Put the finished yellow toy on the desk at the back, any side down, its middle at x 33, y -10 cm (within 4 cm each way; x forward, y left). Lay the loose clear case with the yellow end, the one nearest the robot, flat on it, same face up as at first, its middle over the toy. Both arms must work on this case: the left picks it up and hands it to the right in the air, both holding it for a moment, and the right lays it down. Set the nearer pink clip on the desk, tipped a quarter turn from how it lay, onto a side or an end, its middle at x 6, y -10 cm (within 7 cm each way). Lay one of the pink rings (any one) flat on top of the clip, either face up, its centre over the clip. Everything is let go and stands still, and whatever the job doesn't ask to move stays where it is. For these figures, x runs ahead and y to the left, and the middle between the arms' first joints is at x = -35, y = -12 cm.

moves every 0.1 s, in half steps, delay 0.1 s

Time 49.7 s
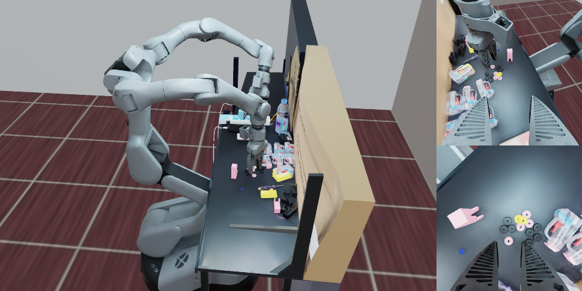C535 R542804633501600501573499569048e487681580 L542766689479583448407500538085e486660736

R500522498500500500480
R500524498500500500490
R498520500
R498514502
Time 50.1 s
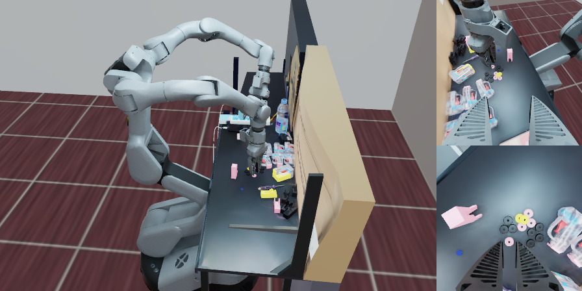C535 R543808632501600500573499569026e487683581 L542766689479583448407500538085e486660736

R498512502
R500510502
R498512502
R498512502
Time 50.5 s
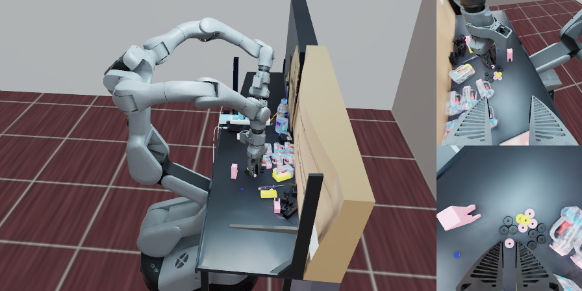C535 R543810632501600500573499569026e487685581 L542766689479583448407500538085e486660736

R498510502
R500506502
R498504502
hold
